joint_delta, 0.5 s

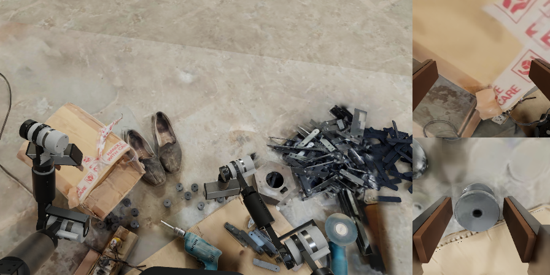R joints 144 -108 -117 -32 12 87 16, 513 -73 25, 0 0 -100, 23 -97 0, 41. L joints -127 -90 101 -111 -13 146 -21, 491 470 335, 2 -2 -100, 2 -100 2, 74. Camera 79 -25 1445, 45 2 -89, 7 -100 1

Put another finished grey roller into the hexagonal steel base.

R500502501482500517506480
